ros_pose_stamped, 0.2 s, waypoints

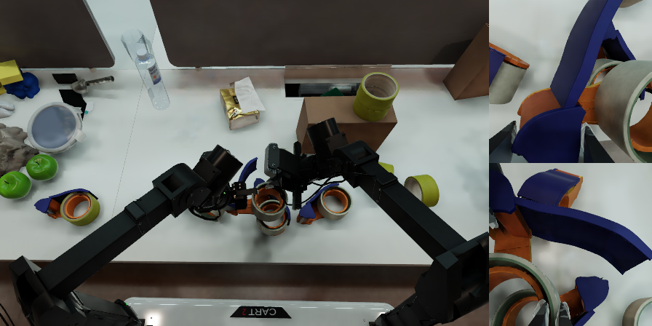R 323 -39 160, 5 72 -70, 100 -9 -1, 8. L 276 63 164, 29 -22 -93, 1 -97 24, 41. Camera -2 5 852, 48 3 -88, 2 -100 -3
right_pose: {position: {x: 0.3227, y: -0.0386, z: 0.1604}, orientation: {x: -0.681, y: -0.620, z: -0.283, w: 0.269}}
right_gripper: {position: 0.0077}
left_pose: {position: {x: 0.2757, y: 0.0625, z: 0.1637}, orientation: {x: 0.982, y: 0.022, z: 0.146, w: 0.118}}
left_gripper: {position: 0.0406}

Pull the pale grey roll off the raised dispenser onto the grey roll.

right_pose: {position: {x: 0.3228, y: -0.0410, z: 0.1764}, orientation: {x: -0.683, y: -0.620, z: -0.280, w: 0.265}}
right_gripper: {position: 0.0000}
left_pose: {position: {x: 0.2741, y: 0.0599, z: 0.1650}, orientation: {x: 0.981, y: 0.021, z: 0.145, w: 0.125}}
left_gripper: {position: 0.0000}
